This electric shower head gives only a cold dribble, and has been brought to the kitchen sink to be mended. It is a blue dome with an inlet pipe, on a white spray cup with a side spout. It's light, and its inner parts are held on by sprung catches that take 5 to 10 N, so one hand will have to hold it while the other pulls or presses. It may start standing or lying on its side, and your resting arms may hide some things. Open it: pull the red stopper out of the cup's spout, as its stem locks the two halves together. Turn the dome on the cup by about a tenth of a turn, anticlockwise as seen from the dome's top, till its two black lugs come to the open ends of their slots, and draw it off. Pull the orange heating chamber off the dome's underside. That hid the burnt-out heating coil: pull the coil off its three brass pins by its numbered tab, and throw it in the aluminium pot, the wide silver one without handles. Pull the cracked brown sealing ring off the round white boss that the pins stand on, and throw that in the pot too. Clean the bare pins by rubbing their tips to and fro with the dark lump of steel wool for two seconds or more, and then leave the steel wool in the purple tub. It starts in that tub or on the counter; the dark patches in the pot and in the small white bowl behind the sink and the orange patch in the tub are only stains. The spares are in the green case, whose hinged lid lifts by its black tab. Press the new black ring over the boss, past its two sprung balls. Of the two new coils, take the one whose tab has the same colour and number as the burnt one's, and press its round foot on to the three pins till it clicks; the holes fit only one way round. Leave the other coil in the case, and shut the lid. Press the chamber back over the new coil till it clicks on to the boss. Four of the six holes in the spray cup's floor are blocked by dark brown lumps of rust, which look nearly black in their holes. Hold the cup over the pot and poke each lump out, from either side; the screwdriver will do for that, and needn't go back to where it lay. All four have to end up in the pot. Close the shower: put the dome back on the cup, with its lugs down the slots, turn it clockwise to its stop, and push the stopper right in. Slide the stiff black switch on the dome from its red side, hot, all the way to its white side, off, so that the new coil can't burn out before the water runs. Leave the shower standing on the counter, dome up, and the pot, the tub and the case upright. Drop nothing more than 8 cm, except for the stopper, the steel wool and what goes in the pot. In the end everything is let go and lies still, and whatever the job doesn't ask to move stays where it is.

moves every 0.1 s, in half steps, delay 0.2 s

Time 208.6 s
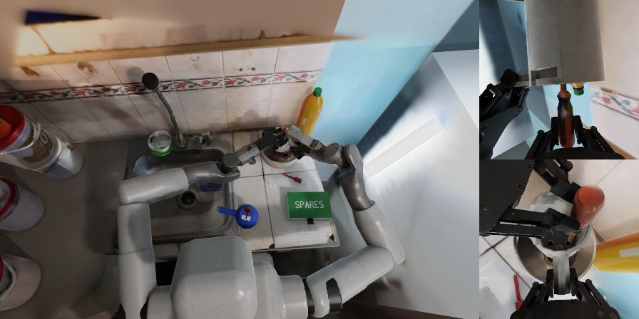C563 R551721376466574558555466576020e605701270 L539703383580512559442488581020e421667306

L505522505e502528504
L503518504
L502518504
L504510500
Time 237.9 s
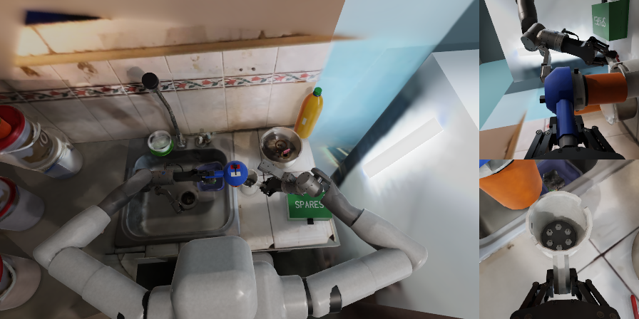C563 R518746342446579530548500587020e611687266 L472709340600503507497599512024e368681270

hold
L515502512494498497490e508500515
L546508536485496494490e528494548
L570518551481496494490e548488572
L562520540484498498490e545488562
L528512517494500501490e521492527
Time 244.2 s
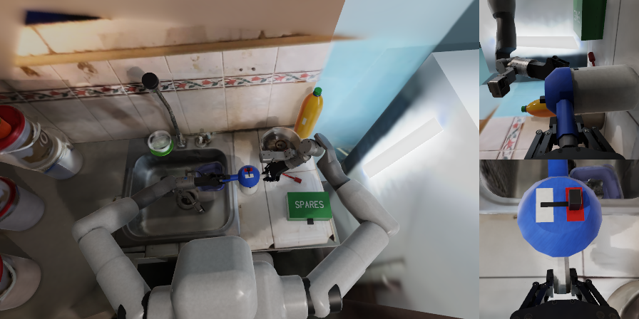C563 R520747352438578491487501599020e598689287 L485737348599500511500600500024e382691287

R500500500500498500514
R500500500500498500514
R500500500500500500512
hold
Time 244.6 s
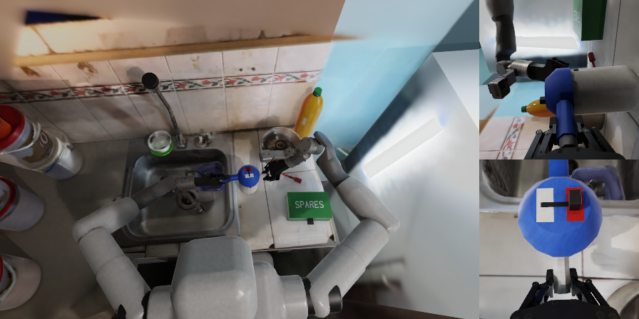C563 R520746352439578490485501599025e598686289 L485737348599500511500600500024e382691287

hold
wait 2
R504490500
R510480501
R514472502
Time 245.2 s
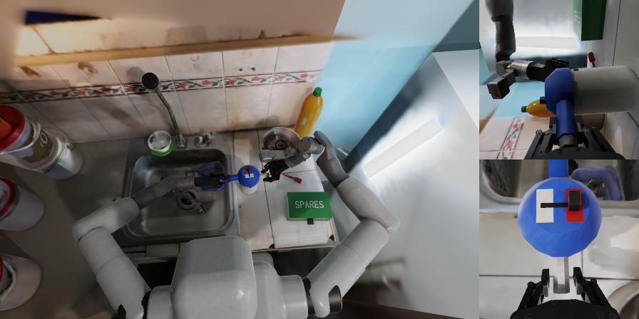C563 R520746352439578490485501599032e598686289 L485737348599500511500600500024e382691287

R514470504
R514470504e506468499
R514470504e504464498
R519472506
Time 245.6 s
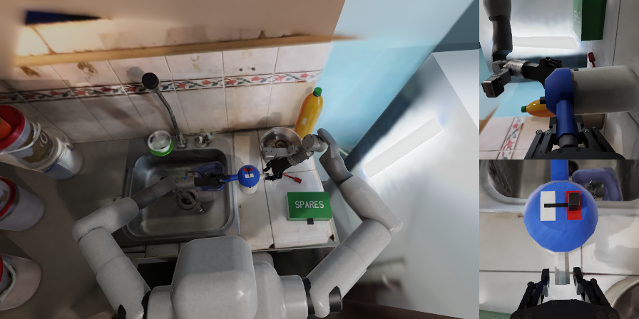C563 R522741352438578489485501599032e599684288 L485737348599500511500600500024e382691287

R511480505
R506492503
hold
hold
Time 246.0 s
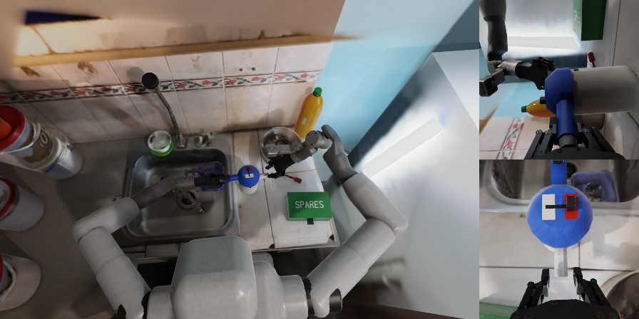C563 R524737353439578490485501599032e599680288 L485737348599500511500600500024e382691287

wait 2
R513508506500508496500e505496495
R548536516497528488500e519490478
R598566524495552475500e531486457
R641588517494564467500e539484440
R661594499494564463500e540484434
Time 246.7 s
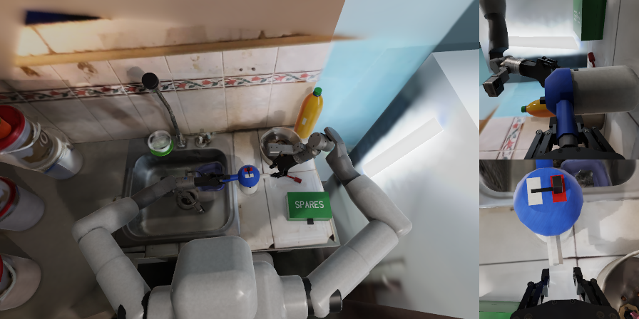C563 R531742356443582498500502600032e602679285 L485737348599500511500600500024e382691287

R649582480494554467500e533488440
R600552476497534477500e521492458
R542520487499514492500e508496481
R504502497
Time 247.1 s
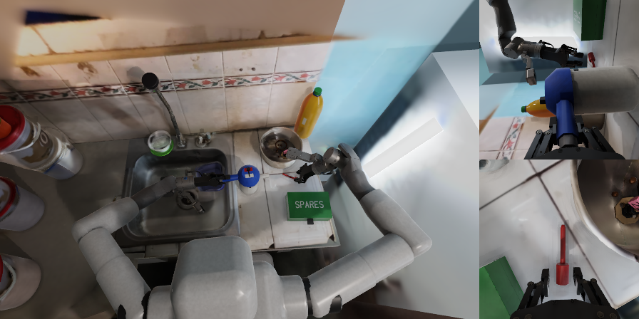C563 R561759356467593514541501591032e608676274 L485737348599500511500600500024e382691287

hold
hold
hold
hold
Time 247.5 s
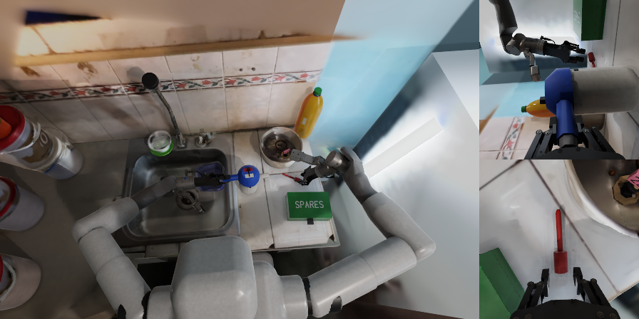C563 R564760355469594515544500590032e609676272 L485737348599500511500600500024e382691287

R498512502
R494522503
R492528503
R490526503
R492524501
R494516499
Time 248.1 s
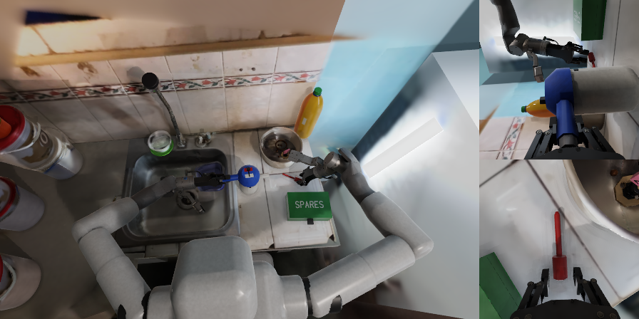C563 R563763356469594516545500590032e609676273 L485737348599500511500600500024e382691287

R496512500
R496512502
R496508500500498500467
R498504500498498500467
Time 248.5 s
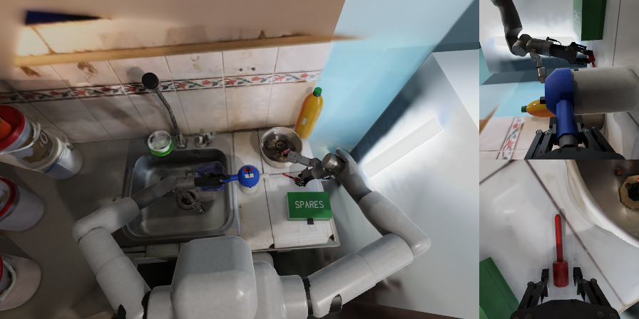C563 R562766356469594516545500590032e608677275 L485737348599500511500600500024e382691287

R498502500498500500479
R500502500500500500481
R500502500500500498481
R498502500500500498481
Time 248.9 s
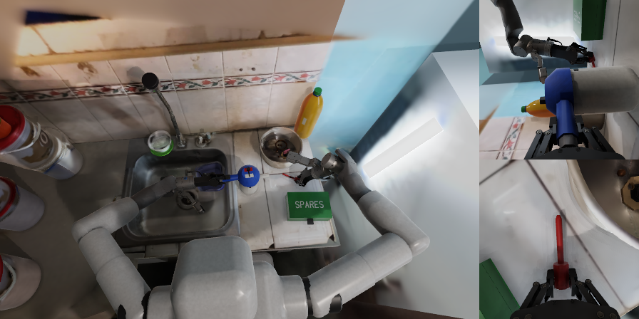C563 R561767356469594515544500590019e608677275 L485737348599500511500600500024e382691287

R500490500
R500478500
R500470502
R500466502
